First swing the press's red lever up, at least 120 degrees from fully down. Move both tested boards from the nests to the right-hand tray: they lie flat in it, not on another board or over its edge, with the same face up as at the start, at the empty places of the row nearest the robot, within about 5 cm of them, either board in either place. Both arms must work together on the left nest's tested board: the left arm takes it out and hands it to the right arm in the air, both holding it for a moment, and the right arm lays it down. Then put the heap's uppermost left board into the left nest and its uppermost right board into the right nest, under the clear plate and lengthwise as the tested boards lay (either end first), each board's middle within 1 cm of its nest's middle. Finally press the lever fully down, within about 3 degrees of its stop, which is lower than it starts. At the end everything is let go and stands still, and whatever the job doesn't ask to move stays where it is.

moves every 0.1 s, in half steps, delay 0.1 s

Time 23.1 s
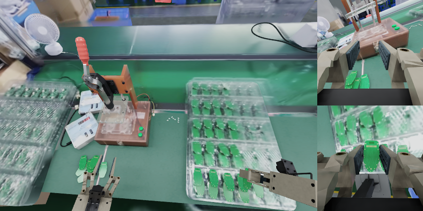C557 R562619263483596523595522479026e602593215 L449617277498535594596528491033e415618163

R591524475468484472490 L418520503458472474500e506502592
R589530475470484474490 L418518505449466477500
R563544484481490485490e538492494 L430516510462472474500
R546558493492498494490e541512478 L430528510470476474500e491490579
R526536494 L434546506470476474500e484494561
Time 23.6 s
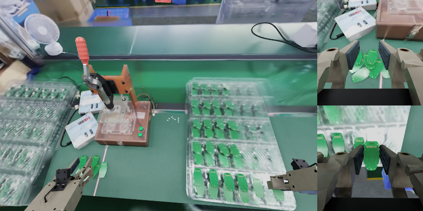C557 R582630257499600500599501488026e609587217 L427626278489571570599503512033e417616181

R508508498 L438554506470476474500
L466530504485486485500
L494504502e491502511
Le488504507
hold
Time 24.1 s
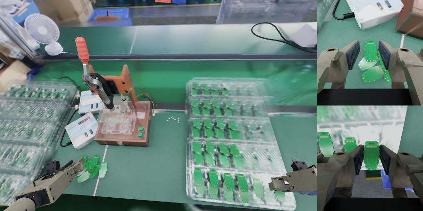C557 R583631257500600500599500488026e611589215 L420632279491580560597494523033e415615189

hold
hold
R498512504500500500506 L499516514502502500500
R498524506 L500530530504502500500
R500522502 L499528516e453516515
R502516500 L500520500e447518519
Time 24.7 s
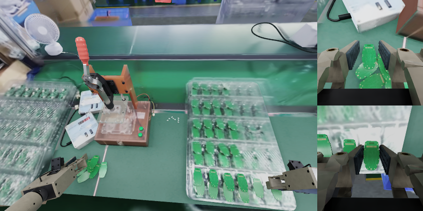C557 R582634258500600500599500488026e611589214 L420637282492579561597492523033e411617189

R502510500 L500510500
R500506498 L500510500
R500504498500500500514 L500506500500500500495e477504509
L500502500500500500495e479504511
L498498502500500502492
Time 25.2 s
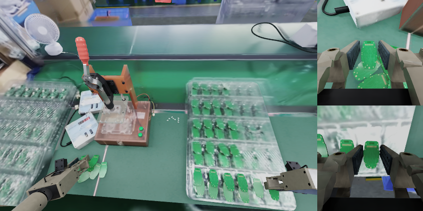C557 R583636258500600500599500488037e612590214 L420639282492579561597493522029e404619192

R500500500500500500493 L500500500500500500492
R500500500500500500492 L500500500500500500492
R500500500500500500494 L500500498500500500492
L500500500500500500495
L500500500500500500495
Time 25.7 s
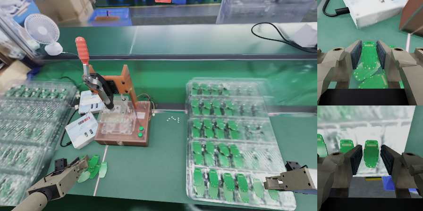C557 R583636258500600500599500488031e612590214 L420639282491579561597493522026e404619193

L500500500500500500506
R500476500 L498490500
R500452500 L498480502
R500438502 L510468503504506502500e482496529
R504432500 L520460503508510502500e476496532
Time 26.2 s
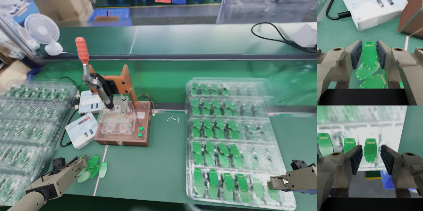C557 R583627258500600499599500488031e611586216 L421635282492578562598494521026e404618195

R506432500 L530446504512512503500
R506432500 L538434504514514505500
R502462500 L547430511516518505500
R498492502e514484501 L553432519518520505500
Re518486499 L556448535516516505500
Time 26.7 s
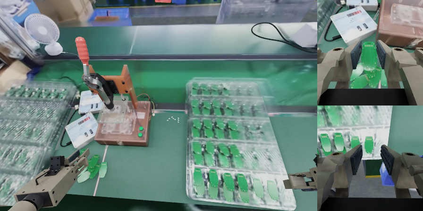C557 R584615257499600500599501488031e611579221 L432618285499568573600496505026e404615203

L559466549512514505500e502478538
L551484555510510505500e494480538
L544496558508508504500
L533502546506506502500
L524502537504504502500
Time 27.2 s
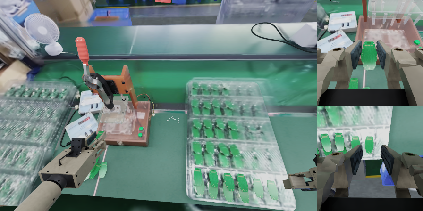C557 R584615257500600500599500488031e613578221 L445614298504561579600500495026e404610210

L518502525
L513500515502502500500
Re510492499 L506500508
Re510492499
hold
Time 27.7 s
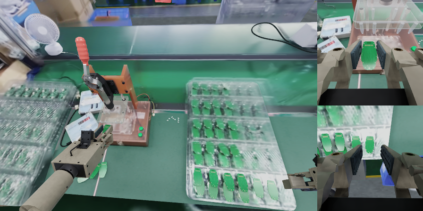C557 R584615257500600500599500488031e613577221 L448614302505560580600500493026e404609212

hold
hold
L501510524502500500500
L503522546504502500500
L500520540
L500514528
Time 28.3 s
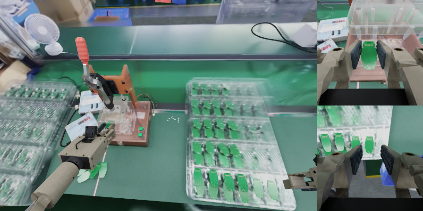C557 R584615257500600500599500488031e614577221 L449617309506559581600500492026e402608213

L499508516
L498506506e487496513
L500504502500500500514e487496511
L500500502500500500508
hold
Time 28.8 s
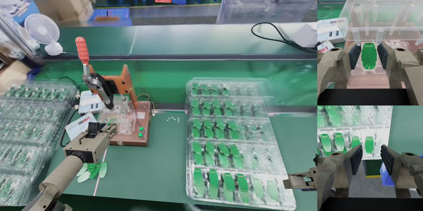C557 R584615257500600500599500488031e614577221 L449619311506559581600500492036e401607215

hold
hold
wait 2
L499492482
L498484464
L486490435488502503500
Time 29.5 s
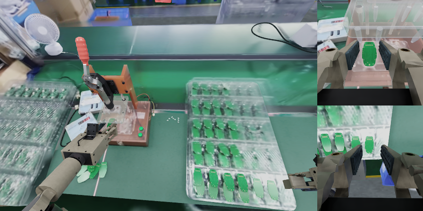C557 R584615257500600500599500488031e614577221 L448617308506559580600500493035e401608215

L475500411476502505500
L473506411474504504500
L471512414472504504500
L464528426474502506500
L460542440476504505500e484510495
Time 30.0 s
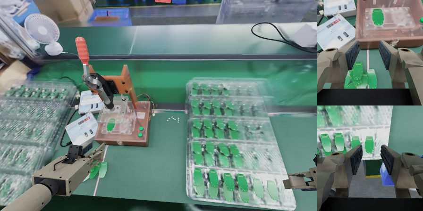C557 R584615257500600500599500488031e614577221 L439620285504577563599503490035e404609211

L455554449474504506500e476512493
L453556459476502503500
L475532477486500503500
L494508494
hold
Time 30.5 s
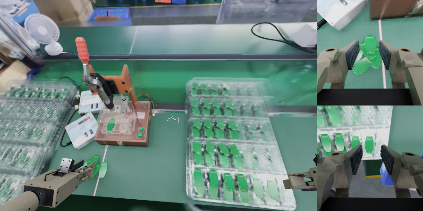C557 R584615257500600500599500488031e614577221 L431630276502586550599504488035e400612209

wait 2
L502514506502496498500
L505528514506490498500
L500526504502492500500
L498520494
L500512496
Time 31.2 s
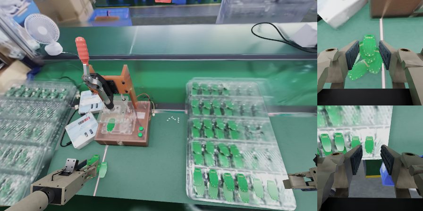C557 R584615257500600500599500488031e614577221 L432635277501585552600503493034e399614207

L500510498
L500506498500500500477
L500502498500500500477
L500500500500500500485
L500500500500500500488
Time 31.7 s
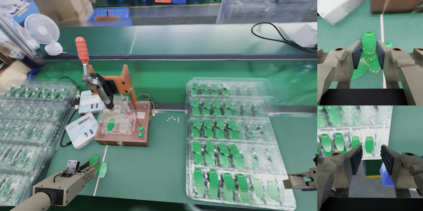C557 R584615257500600500599500488031e614577221 L432636277501585552600503493024e399614206

L500500500500500500488
L500500500500500500488
L500490504
L500480506
L512470503506500500490
L522464501510500497490
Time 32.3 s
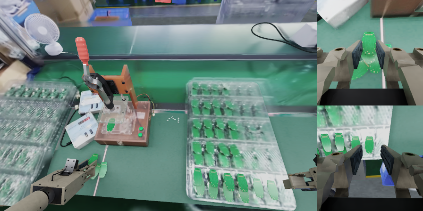C557 R584615257500600500599500488031e614577221 L433632277501584554600504493024e401613207

L534452500514500497490
L542442501518500497490
L551442509520500497490
L557442517520500497490
L558458535518502497490
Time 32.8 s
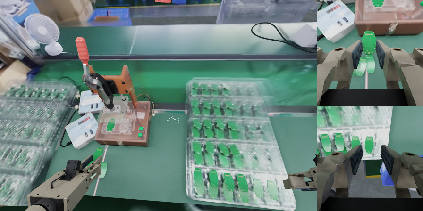C557 R584615257500600500599500488031e614577221 L445618279503574567600502494024e407609209

L559474549516500497490
L549490551510500497490
L541500552508500500490
L533502544506498500490
L526502535504500500490
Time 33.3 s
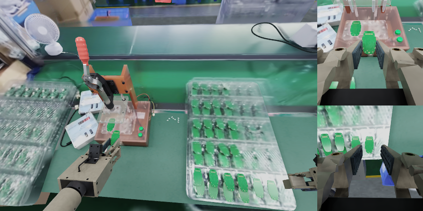C557 R584615257500600500599500488031e614577221 L458615293504567574600501494023e411605213

L517500523
L511500515
L506500508
Le492498506
Le492500506
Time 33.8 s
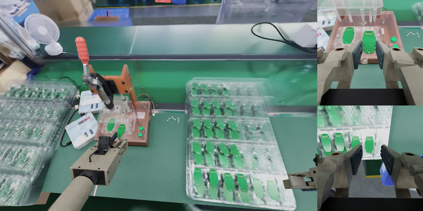C557 R584615257500600500599500488031e614577221 L461615296505567574600501493023e413603214

hold
hold
hold
L501506518
L502514536498500500490
L500514534
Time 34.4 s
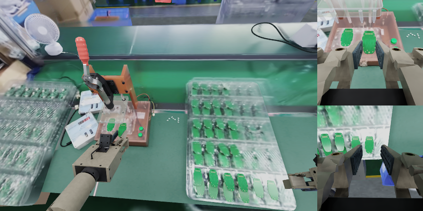C557 R584615257500600500599500488031e614577221 L461617300505567574600501493023e412602216

L500510528
L501508516
L500506506e491494513
L500504502500500500514e491494513
L498500502500500500512
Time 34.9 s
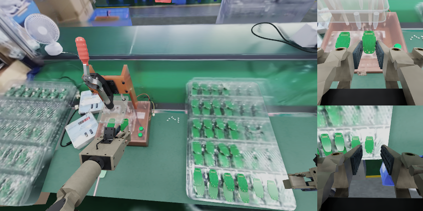C557 R584615257500600500599500488031e614577221 L461619304505567574600501493024e410600219

L500500500500500500509
hold
hold
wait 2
L497492482
L496484464
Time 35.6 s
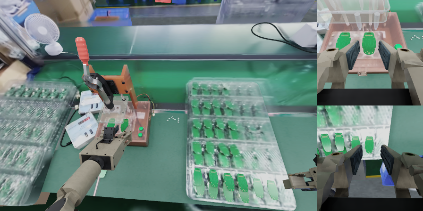C557 R584615257500600500599500488031e614577221 L461618302504567574600501493033e410600219

L493464446500502498500
L486444433500504496500
L485414457501516486500
L487392485503526478500
L482380501503526476500
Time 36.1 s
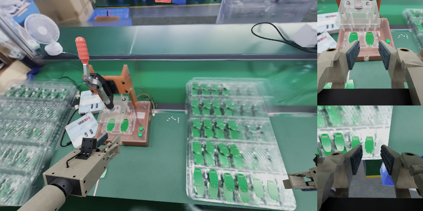C557 R584615257500600500599500488031e614577221 L457599291519566573598491482033e409598221

L483378509501526478500e472446562
L483376511495530480500e466420576
L479374513489532481500
L479376525502534470500
L484378535514536459500e430468532
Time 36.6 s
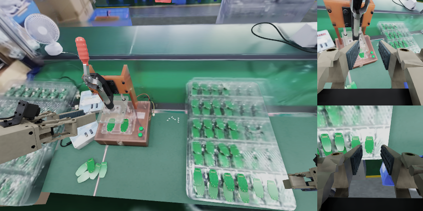C557 R584615257500600500599500488031e614577221 L453567294555559559583469454033e401582234

L480404559514530463500e419480527
L475420582514522467500
L481438587508522471500
L484450595505524476500
L487472555501514488500
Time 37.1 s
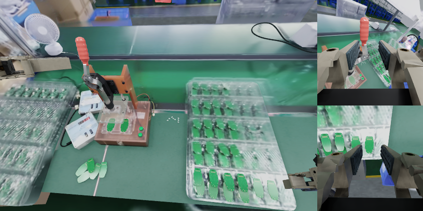C557 R584615257500600500599500488031e614577221 L450546315583532545556453432033e388575240

L493492512
hold
hold
hold
L525506511506500502500
L549514521510500501500
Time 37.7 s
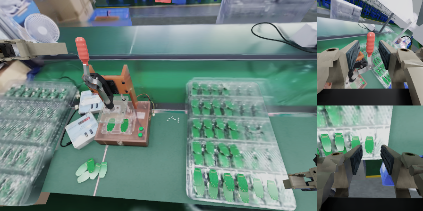C557 R584615257500600500599500488031e614577221 L451545318584531545555454430033e385570242

L545518519
L535514516
L517504491519508511490
L502494466535514520490
L498498462539514522493
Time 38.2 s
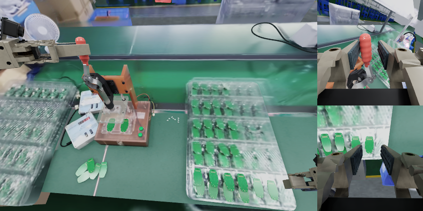C557 R584615257500600500599500488031e614577221 L458547317584531545554470421025e388573241

L498502462541514524500
L498508462543516523500e468526494
L498512462545516523500e465526492
L496518462546516527500
L498520464546518527500
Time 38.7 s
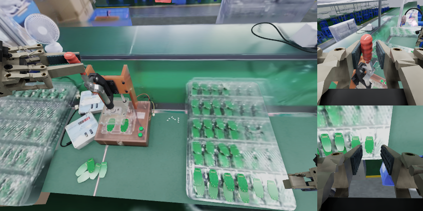C557 R584615257500600500599500488031e614577221 L457549307583531546542519411024e381580239

L498524468550518527500
L498528470552518529500
L498532474554520531500
L499536478558522533500
L499538482560522532500
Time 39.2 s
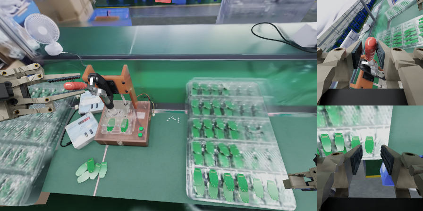C557 R584615257500600500599500488031e614577221 L457556299584531546512571431024e372587235

L497540484560522532500
L497542488560522534500
L500542494558522535500
L500542498558522533500
L498542502558520531500
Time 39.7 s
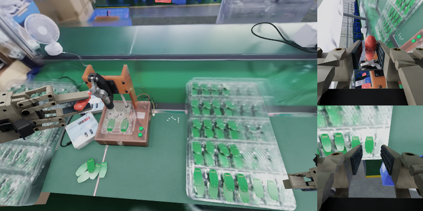C557 R584615257500600500599500488031e614577221 L457567296584530546474595484024e362591230

L498540506550518527500
L500536508544516525500
L501528510533512520500
L500522508527510516500e476490497
L500516508521508513500e478490499
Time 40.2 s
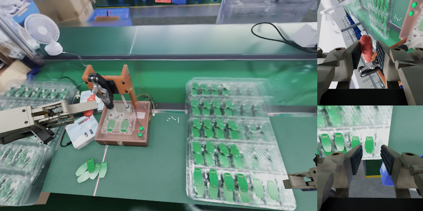C557 R584615257500600500599500488031e614577221 L457575299584530546455586525024e356593228

L498514508515506509500
L500508504510504505500
L500506502508502504500
L500506502
L498504502
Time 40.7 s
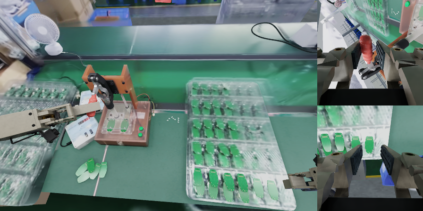C557 R584615257500600500599500488031e614577221 L457576300584530546452581535025e353592227

L498500498494498498508
L500494494488496495508
L481488485492498496505
L461482476
L446482473
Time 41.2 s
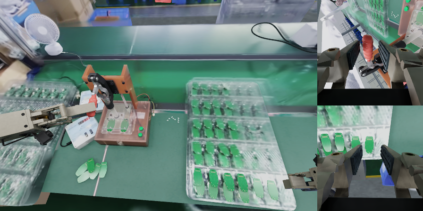C557 R584615257500600500599500488031e614577221 L453574297584531545453583529033e350590226

L442480469
L467488482e433460486
L490500497e466474496
L498504500
hold
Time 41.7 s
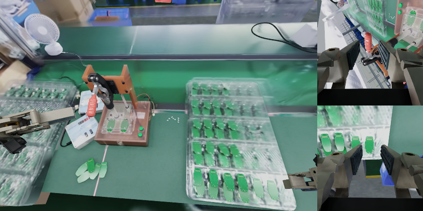C557 R584615257500600500599500488031e614577221 L445572293584531545453584529033e338584223

Le508510500
Le512512499
Le512514499
Le512514499
Le512514499
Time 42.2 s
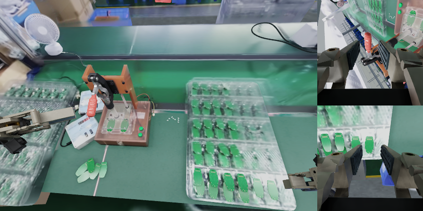C557 R584615257500600500599500488031e614577221 L445572293584531545453583529033e337584223

Le512514499
Le512514499
Le512514499
Le512514499
Le512514499
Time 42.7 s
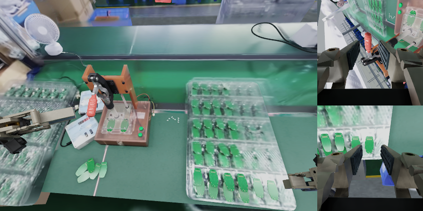C557 R584615257500600500599500488031e614577221 L445572293584531545453584529033e337584223

Le512514499
Le512514499
Le512514499
Le512514499
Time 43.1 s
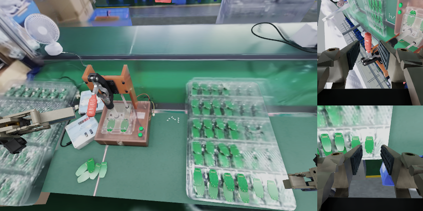C557 R584615257500600500599500488031e614577221 L445572293584531545453584529033e337584223

done
